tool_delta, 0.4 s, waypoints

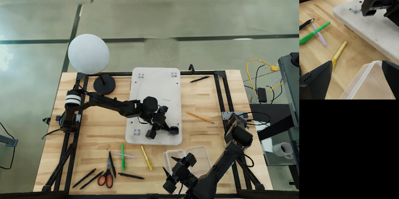R 78 877 95, -62 51 59, 67 -5 74, 57. L 81 913 271, 78 50 -38, 43 2 90, 5. Camera 1023, -1 90 44, 100 1 0

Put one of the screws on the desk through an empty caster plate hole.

R500500500500500500501 L502500500500500500515
